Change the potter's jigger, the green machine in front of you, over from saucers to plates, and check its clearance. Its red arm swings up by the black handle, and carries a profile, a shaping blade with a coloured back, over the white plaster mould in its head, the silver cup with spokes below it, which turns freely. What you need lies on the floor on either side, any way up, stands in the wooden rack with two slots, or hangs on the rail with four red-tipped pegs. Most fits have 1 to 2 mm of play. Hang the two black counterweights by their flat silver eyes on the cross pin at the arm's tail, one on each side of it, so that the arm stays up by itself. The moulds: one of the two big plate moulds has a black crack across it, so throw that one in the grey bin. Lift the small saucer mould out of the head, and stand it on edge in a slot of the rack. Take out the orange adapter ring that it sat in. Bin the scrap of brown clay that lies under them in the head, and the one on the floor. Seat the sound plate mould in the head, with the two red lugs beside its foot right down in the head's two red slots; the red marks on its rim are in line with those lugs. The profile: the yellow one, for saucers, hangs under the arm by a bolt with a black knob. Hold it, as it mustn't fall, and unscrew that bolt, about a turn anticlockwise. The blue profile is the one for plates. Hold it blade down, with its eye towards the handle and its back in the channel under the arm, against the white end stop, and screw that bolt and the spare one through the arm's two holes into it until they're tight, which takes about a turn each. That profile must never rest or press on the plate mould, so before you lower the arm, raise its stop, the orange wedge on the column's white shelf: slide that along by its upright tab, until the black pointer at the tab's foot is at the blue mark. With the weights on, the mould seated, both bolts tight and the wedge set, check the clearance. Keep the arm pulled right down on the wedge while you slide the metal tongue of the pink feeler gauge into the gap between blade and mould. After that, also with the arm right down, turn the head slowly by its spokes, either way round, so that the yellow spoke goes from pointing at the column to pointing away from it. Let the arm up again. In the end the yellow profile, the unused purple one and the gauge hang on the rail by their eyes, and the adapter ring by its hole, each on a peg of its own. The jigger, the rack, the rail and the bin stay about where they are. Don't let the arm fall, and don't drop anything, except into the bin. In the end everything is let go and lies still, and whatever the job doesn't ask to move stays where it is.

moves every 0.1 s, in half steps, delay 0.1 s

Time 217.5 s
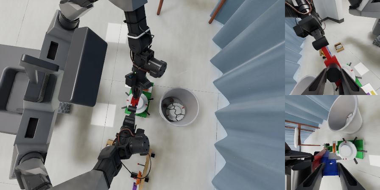C581 R488673255518567572484574435028 L491669275486574434427537557026

L500504500488578431490
L502504500488578431490
L500504500488576433490
L500504500486578433490
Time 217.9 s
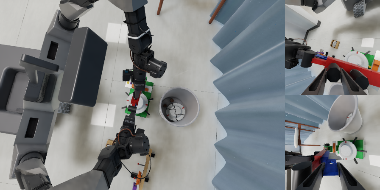C581 R488673255518567572484574435028 L491669274486574435496566575026

L498504500492544463490
L500504502499510492490
hold
hold
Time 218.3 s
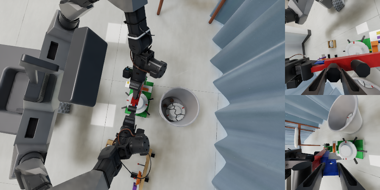C581 R488673255518567572484574435028 L491669274486574435530566569026

L498504502
hold
hold
hold
L500502500500500500514
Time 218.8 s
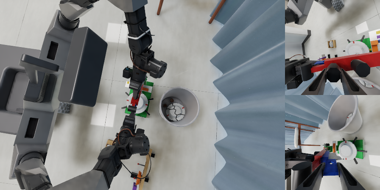C581 R488673255518567572484574435028 L491669274486574435531566568026

L500500500500500500513
L498500500506468529511
L498496502513434559500
L500496502514424567500
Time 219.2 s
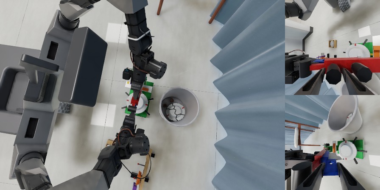C581 R488673255518567572484574435028 L491670274486574434509567574038

L500496502514424567500
L500496502514422569500
L500496502514424567500
L501496504514424567500
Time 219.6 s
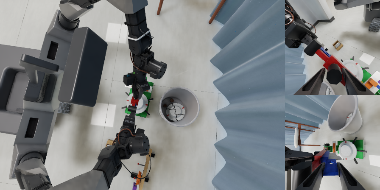C581 R488673255518567572484574435028 L491670274487574434436544563038

L501496504514424569500
L500496502514424567500
L500494502512424567500
L498494502512422569500
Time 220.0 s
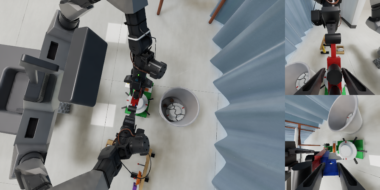C581 R488673255518567572484574435028 L491670274486574435401496516038

L500494502514422569500
L500494502514424567500
L500494502514424567500
L500494502514424567500
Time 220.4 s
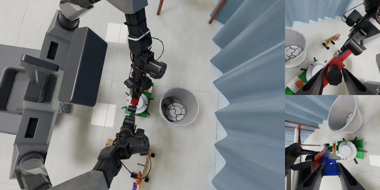C581 R488673255518567572484574435028 L491671274486574435424449458038

L500494502514424567500
L500494502512424567500
L502494502512424567500
L502494502514424567500
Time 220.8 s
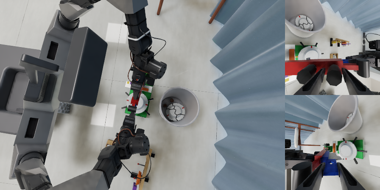C581 R488673255518567572484574435028 L491670274486574435492433426038

L500494502514424567500
L500494502508456537462
L501496504501490508462
L503494504494528473475
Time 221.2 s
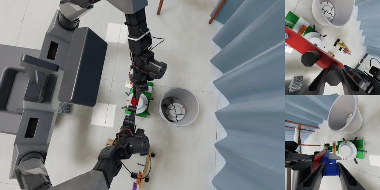C581 R488673255518567572484574435028 L491670274486574434543445428026

L502494502490562445475
L500494502488572437475
L502496502486570437490
L502496502486570437490
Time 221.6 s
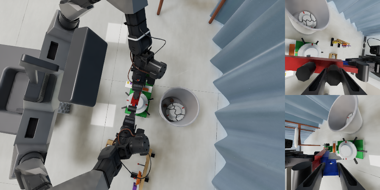C581 R488673255518567572484574435028 L491670274486574434476433430026

L501496504488572435490
L501496504488572435490
L500494502488572437490
L500494502488572437490
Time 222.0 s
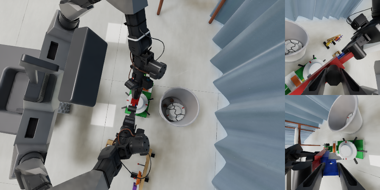C581 R488673255518567572484574435028 L491671273486574434421451462026

L501496504488570437490
L501496504486570437490
L503494504486572435490
L501496504488572435490
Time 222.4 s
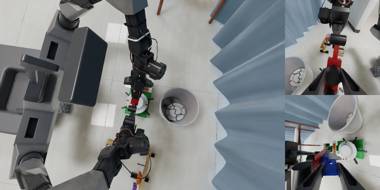C581 R488673255518567572484574435028 L491671273486574434402496517026

L503496504488572435490
L503494504488574435490
L503494504486574435473
L502494502486572433473
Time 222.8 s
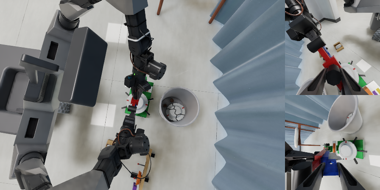C581 R488673255518567572484574435028 L491671273485574434435543563028

L502496502486572435473
L502494502493540465475
L503494504499510490474
L502494502499502496474
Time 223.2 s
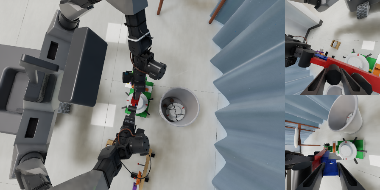C581 R488673255518567572484574435028 L491671273486574434480563575027

L500494502
L501496504
L503494504
L501496504
L502496502
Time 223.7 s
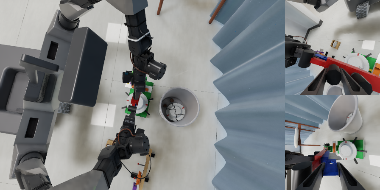C581 R488673255518567572484574435028 L491671273486574434481563575027

L502496502
L502496502
L502496502
L502496502
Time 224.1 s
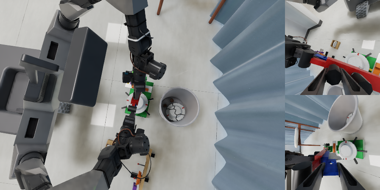C581 R488673255518567572484574435028 L491671273486574434481563575027

L502496500
R500500500500498500514 L502496500500500500516
R500500500500498500508 L502496500500500500516
R500500500500500500506 L501480520500498502513
L502470538
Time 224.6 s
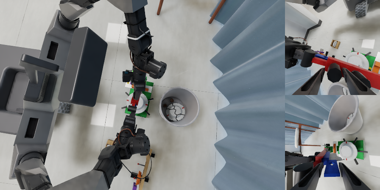C581 R489673255518567572485574435036 L491669275487574434483563575042

R496502499 L497472559497492507500
L492478566493484507500
L487492563495484507500
L489504562497484509500
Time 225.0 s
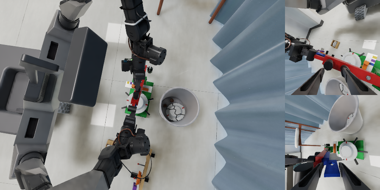C581 R489673255518567572485574435036 L491664285489573432478565573042

L490518568499484508500
L489526573501484510500
R496490486 L491530572503486510500
R492478473 L496534569505486509500
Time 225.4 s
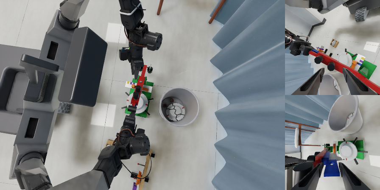C581 R488673255518567572485574435036 L489667298492572431468564570042

R492468463 L496538569507486507500
R500476474 L496526541505492505500
R499478478499498494508 L496528541505490507500
R492480477497492492508 L498534551503488510500
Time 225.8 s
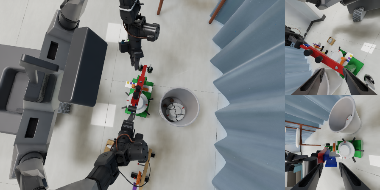C581 R487669251518567572486574435038 L489672310496574433461561570042

R490476471497492490505 L496546565508486511500
R497482480499496492500 L496536541505490509500
R493486483497494490500 L496536541505490509500
R487492482494488485500 L500542551505486509500
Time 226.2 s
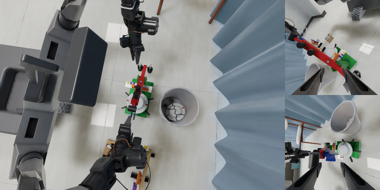C581 R485666247517567572494574433044 L489677319498576436455557569042

R485490480491486483500 L500550565510482511500
R492492485495492491500 L496536541505490509500
R492492487494492489500 L498536539503488510500
R487496484494486485500 L499544549505484509500
